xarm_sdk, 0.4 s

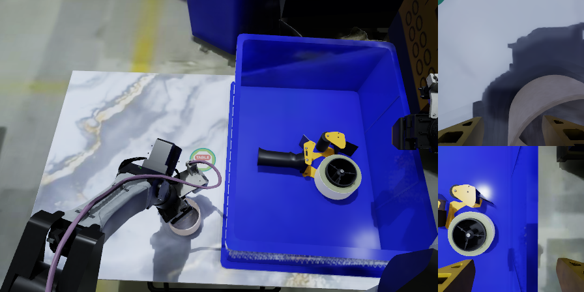R 340 -391 268, 42 -6 -91, -4 -100 5, 64. L 280 107 31, 15 -21 -97, -81 -58 0, 45. Camera -1 9 871, 47 -1 -88, 0 -100 1
right.set_servo_cartesian([339.6, -390.8, 268.4, 177.2, -24.8, -1.3])
right.set_gripper_position(574)
left.set_servo_cartesian([280.2, 106.7, 31.3, 179.8, -15.1, -54.1])
left.set_gripper_position(407)

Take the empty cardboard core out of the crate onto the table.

right.set_servo_cartesian([339.8, -391.0, 268.4, 177.1, -24.9, -1.3])
right.set_gripper_position(580)
left.set_servo_cartesian([277.9, 107.0, 34.2, 179.5, -14.9, -54.1])
left.set_gripper_position(504)
